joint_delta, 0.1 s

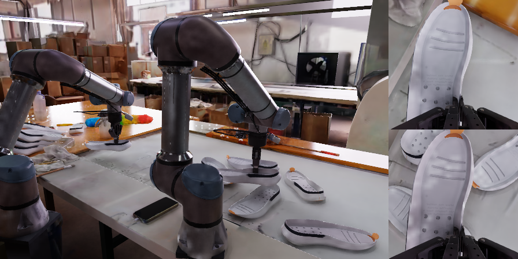R joints 50 -87 127 -130 -90 55, 412 -474 88, 0 -1 -100, 100 -7 0, 4. L joints 77 -55 82 -116 -89 79, 704 288 83, 0 0 -100, 100 -1 0, 4. Camera -723 -403 572, 95 16 -27, 17 -99 0

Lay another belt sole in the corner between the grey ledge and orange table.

R657485519496501698496 L506482526487501556496
